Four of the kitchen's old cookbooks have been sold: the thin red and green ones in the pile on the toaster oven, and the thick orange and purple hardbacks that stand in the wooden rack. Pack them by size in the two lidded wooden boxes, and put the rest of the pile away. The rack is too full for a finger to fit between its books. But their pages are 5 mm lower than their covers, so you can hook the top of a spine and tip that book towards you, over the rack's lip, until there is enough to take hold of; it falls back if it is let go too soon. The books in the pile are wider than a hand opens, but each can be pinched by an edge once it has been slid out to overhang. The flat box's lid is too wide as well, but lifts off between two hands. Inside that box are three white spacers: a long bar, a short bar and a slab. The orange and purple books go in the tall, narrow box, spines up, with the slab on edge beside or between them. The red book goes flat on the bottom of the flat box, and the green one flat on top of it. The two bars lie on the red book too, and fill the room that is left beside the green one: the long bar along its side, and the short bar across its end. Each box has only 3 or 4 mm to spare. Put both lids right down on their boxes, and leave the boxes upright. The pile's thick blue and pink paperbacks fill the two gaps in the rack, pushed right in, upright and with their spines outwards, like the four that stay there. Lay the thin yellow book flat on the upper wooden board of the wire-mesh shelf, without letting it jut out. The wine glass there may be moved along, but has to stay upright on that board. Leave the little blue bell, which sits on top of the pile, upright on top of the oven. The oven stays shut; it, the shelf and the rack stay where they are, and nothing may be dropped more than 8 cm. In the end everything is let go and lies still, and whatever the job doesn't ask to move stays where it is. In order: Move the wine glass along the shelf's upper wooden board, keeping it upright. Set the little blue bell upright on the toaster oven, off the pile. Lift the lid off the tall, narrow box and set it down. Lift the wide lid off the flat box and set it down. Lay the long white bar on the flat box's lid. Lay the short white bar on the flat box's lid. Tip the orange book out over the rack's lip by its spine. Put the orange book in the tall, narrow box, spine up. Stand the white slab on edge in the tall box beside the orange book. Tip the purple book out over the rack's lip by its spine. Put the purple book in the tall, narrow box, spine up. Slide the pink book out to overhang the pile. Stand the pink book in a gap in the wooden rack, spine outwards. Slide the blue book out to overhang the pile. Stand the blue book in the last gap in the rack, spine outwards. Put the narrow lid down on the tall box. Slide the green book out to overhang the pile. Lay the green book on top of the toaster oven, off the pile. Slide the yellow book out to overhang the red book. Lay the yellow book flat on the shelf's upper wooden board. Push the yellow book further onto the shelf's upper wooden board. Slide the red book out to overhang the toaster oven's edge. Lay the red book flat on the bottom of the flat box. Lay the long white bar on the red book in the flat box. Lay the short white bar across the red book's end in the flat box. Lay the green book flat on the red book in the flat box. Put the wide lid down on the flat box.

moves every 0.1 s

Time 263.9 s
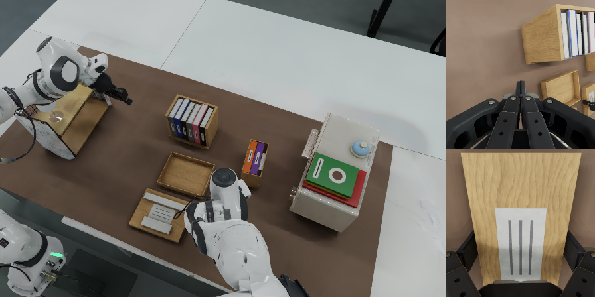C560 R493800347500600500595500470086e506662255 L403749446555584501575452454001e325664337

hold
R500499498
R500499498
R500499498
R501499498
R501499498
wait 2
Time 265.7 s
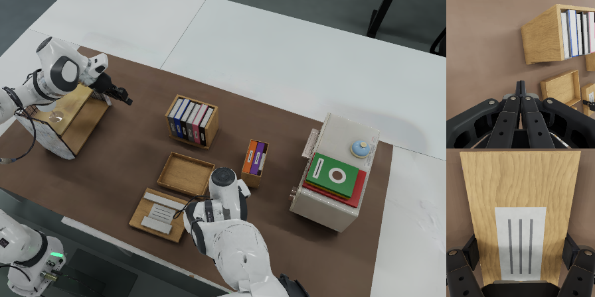C560 R493799347500600499595500470080e506662255 L403749446555584501575452454001e325664337

hold
hold
hold
hold
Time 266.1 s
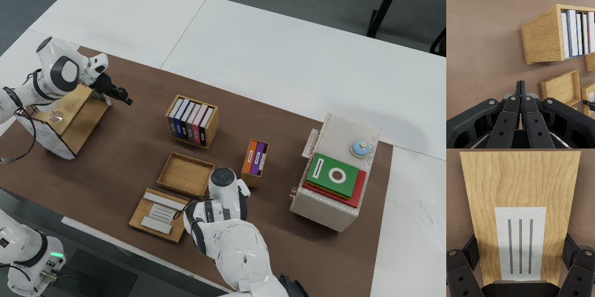C560 R493799347501600499596499470080e506662255 L403749446555584501575452454001e325664337

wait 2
R502485501
R503470502501500500490
R513452508505500499490
R523438513508499499490
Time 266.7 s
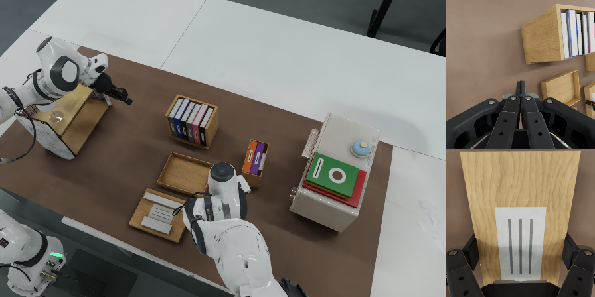C560 R494793349501600500596499471080e506661252 L403749446555584501575452454001e325664337

R533431517511499498490
R540429518512498498490
R542430519513496497490
R542432519513495497490
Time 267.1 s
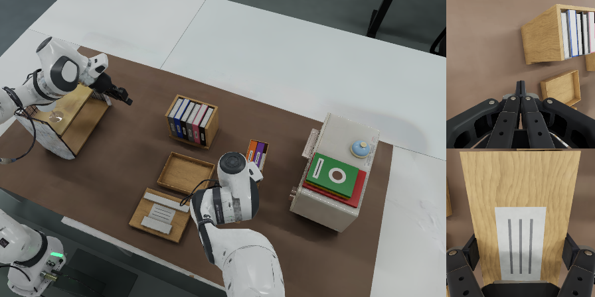C560 R504773356505599512595499470080e508661240 L403749446555584501575452454001e325664337

R539439522511495498490
R537445524509496499490
R533459529505496501490
R530471534502496502490
